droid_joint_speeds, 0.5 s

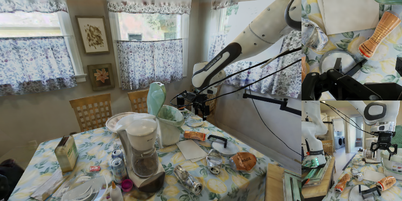R joints -47 17 18 -119 -10 132 106, 497 -281 208, -7 0 -100, 80 -60 -6, 88. Camera 230 476 639, 63 -69 -36, -75 -65 -6

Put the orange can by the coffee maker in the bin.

[-0.22, 0.11, 0.15, 0.05, -0.09, 0.10, 0.51, 0.00]
